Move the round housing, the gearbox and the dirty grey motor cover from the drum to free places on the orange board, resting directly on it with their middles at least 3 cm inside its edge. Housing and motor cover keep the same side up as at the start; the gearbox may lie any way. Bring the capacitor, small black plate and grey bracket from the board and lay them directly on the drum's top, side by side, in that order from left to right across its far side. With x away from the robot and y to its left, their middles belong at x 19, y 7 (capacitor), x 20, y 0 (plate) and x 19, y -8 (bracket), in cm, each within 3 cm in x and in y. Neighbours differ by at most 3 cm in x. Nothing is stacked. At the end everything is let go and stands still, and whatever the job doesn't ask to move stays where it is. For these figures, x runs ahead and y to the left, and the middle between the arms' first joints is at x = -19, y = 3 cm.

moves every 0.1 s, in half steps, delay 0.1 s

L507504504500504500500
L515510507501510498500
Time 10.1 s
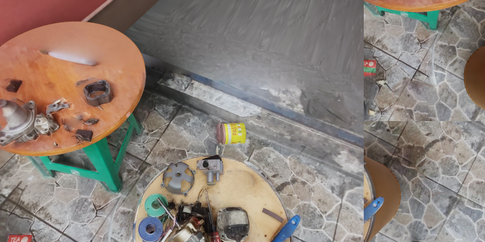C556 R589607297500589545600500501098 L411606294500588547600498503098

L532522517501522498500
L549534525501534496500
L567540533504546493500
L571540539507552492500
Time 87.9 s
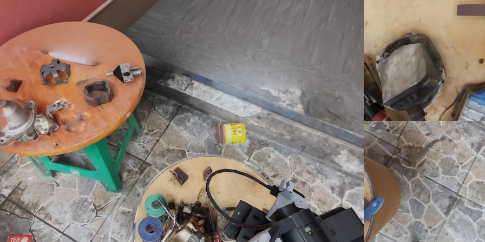C556 R589607297500589545600500501098 L532654286494591540586525455089

L489494501
L494494498
L497494497
L497494497
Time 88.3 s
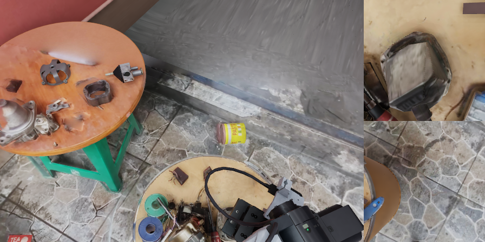C556 R589607297500589545600500501098 L531654286493591540585526455089

L497494497
L499494497
L499494497
L499494497
L499494497
L499494497
L499494497
L499494497
L499494497
L499494497
L494512511500498500500
L489530521
L487546532501496498500
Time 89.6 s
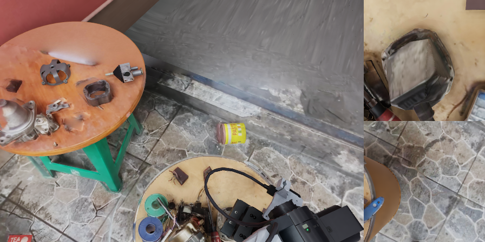C556 R589607297500589545600500501098 L530656286491592539585528455089

L494540538503496492500
L508514532504496487500
L517502525508500484500
L519498519507500485500
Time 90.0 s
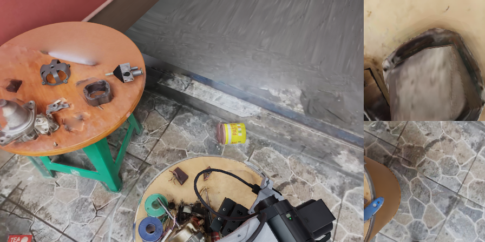C556 R589607297500589545600500501098 L526666291486592537585530457089

L514502515504500487500
L512496515504500489500
L510496514503500491500
L511496512503500491500
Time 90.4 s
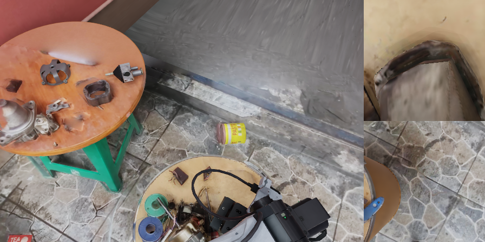C556 R589607297500589545600500501098 L526670292488592538585529457089

L509498510503500491500
L508502509503500492500
L508500509503500492500
L511492510503500491500
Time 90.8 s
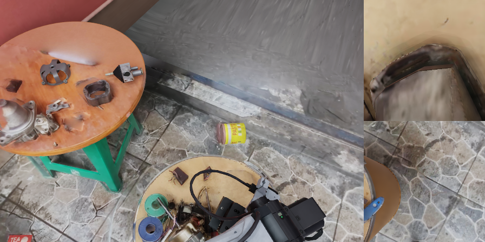C556 R589607297500589545600500501098 L526672293488592538585529457089

L508492507503500492500
L509488505503500492500
L508486503502500494500
L508486503502500494500
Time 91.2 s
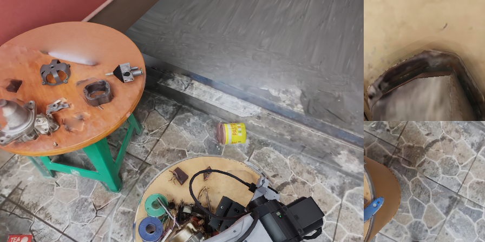C556 R589607297500589545600500501098 L526672294489592539585529457089

L508486503502500494500
L508486503502500494500
L508486503502500494500
L508486503502500494500
L508486503502500494500
L508486503502500494500
L508486503502500494500
L508486503502500494500
L506486502
L506488502
L504488501
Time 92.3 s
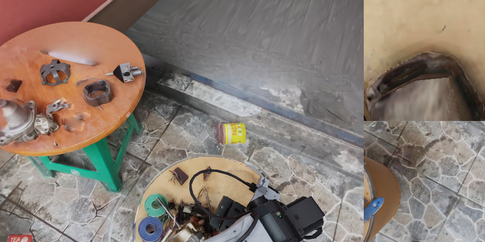C556 R589607297500589545600500501098 L527672294490592539586528457089

L504488501
L504488501
L502490501
L502488501
L502488501
L502490501
L502490501
L502490501
L502490501
L502484501
L502480501
L502484501
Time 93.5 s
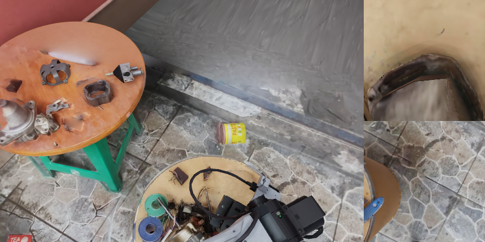C556 R589607297500589545600500501098 L527671294490591539586528457089

L502486501
L504486501501500498460
L504486501501500498460
L504486501499500496460
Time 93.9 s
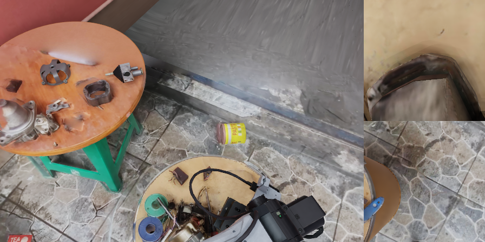C556 R589607297500589545600500501098 L527671294491591539586527457066

L504486501501500498460
L504486501501500496460
L504486501501500496460
L504486501
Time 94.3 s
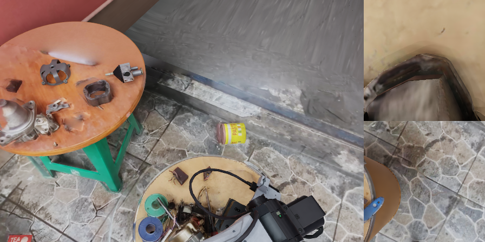C556 R589607297500589545600500501098 L527671294491592539586527457062

L504486501
L502486501
L502486501
L502486501
L502486501
L502486501
L502486501
L502486501
L502486501
L502486501
L501486503
L501488503
L501492503
L501494503
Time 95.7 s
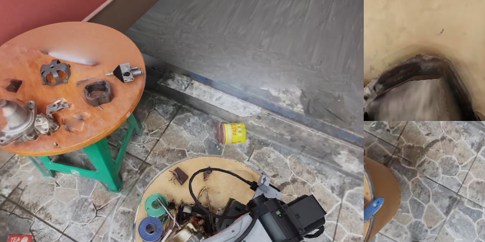C556 R589607297500589545600500501098 L527670294491592539586527457062

L501494503
L501494503
L501494503
L501494503
L501494503
L501494503
L501494503
L501494503
L501494503
L501496503
L501496503
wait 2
L520488503
L537478502
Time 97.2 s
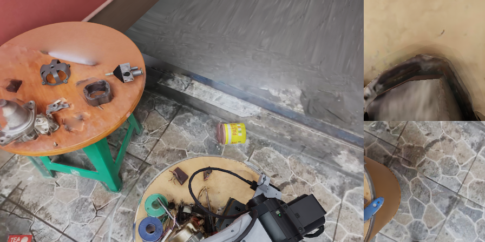C556 R589607297500589545600500501098 L527669294492592539586526457062

L544456502504500495490
L535466497504500495490
L493472496501498504490
L475466500500498506490
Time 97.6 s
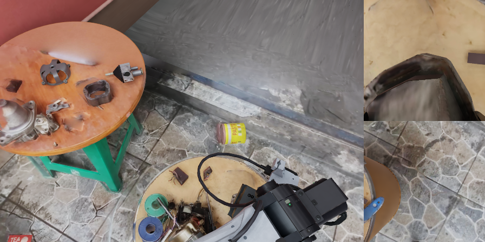C556 R589607297500589545600500501098 L534655297500590543589520458062

L453472516494500511490
L437470529491502514490
L437470536492502512490
L432472540496502507490
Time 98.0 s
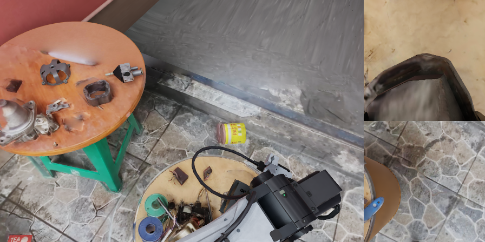C556 R589607297500589545600500501098 L527652299495591540587524457062

L431478536497504503490
L430484531496506501490
L464490526499506496490
L468498533500506494490
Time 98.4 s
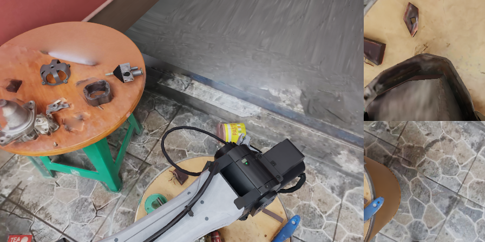C556 R589607297500589545600500501098 L513647305491592538587526458062

L463504536500508494490
L449504540497508495490
L466500533500506494490
L465492541503506492490
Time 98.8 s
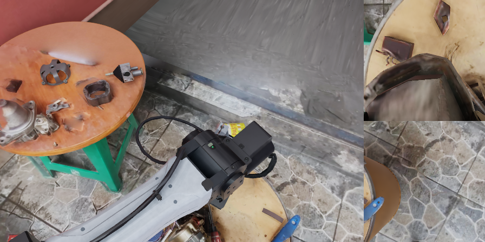C556 R589607297500589545600500501098 L503646310492593536587525456062

L464494538503508492490
L451498540500508494490
L468500532499506496490
L464498538500506494490
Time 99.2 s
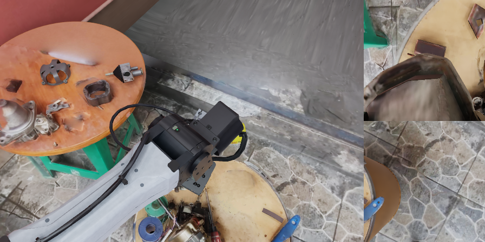C556 R589607297500589545600500501098 L494643315494593537587523456062

L463500540500508494490
L452498543498510493490
L466498533500508494490
L462496538502506494490
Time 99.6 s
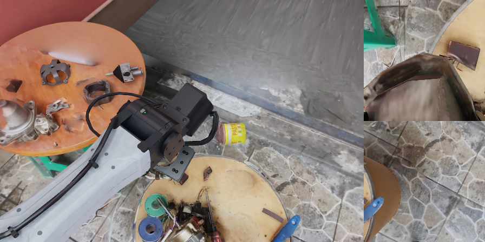C556 R589607297500589545600500501098 L482641322495593536587522456062

L462498538500508494490
L454498543501510492490
L469500536501508492490
L463498540503508492490
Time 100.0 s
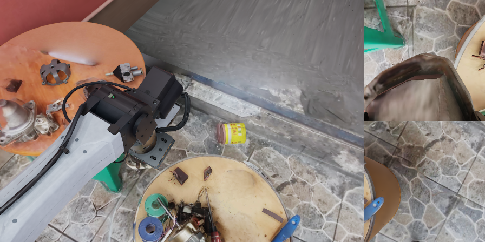C556 R589607297500589545600500501098 L474640326496594535587521455062

L465496541503510492490
L456494549501510492490
L471494541503508492490
L466488545504508493490
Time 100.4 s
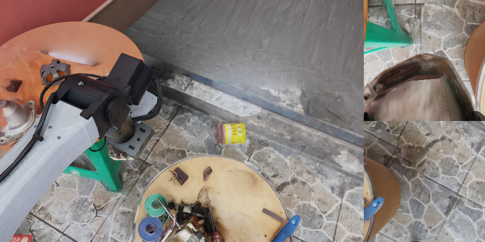C556 R589607297500589545600500501098 L464639331497594534587520454062

L465492547503510492490
L457492553501510492490
L470500545501508492490
L465512547497508495490
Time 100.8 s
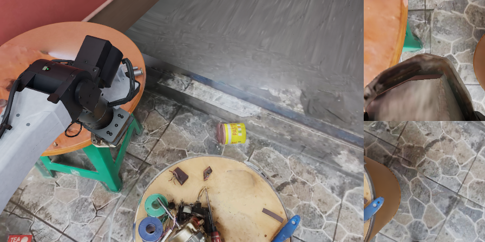C556 R589607297500589545600500501098 L455634337499593537587519454062

L465526547493510496490
L456522557492510493490
L471524547494508494490
L463528547494508494490
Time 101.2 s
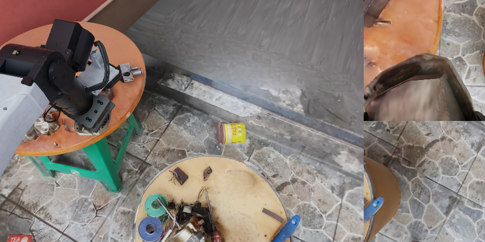C556 R589607297500589545600500501098 L445631343500593537586518453062

L461534546494510494490
L458536555494510492490
L470566551494510492490
L482588540492510491490
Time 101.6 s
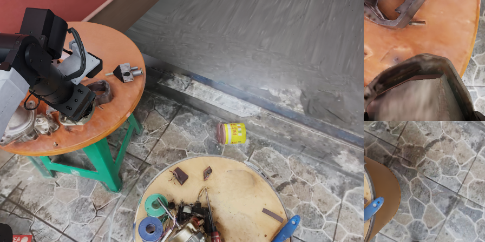C556 R589607297500589545600500501098 L436631348501593536586518453062

L504600533492510491490
L516582533497510491490
L523570539503508491490
L525566538503508491490
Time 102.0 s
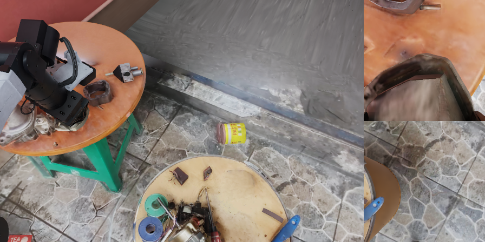C556 R589607297500589545600500501098 L431640349501595532586515451062

L525568534503506492490
L523562531503506492490
L522554529503504492490
L522548529503504492490
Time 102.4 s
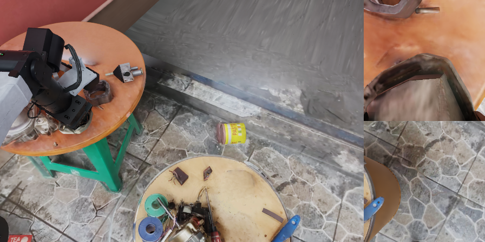C556 R589607297500589545600500501098 L432645350502595532585515450062

L523546527503504492490
L521550524503504492490
L522554522501504492490
L522548522501504492490
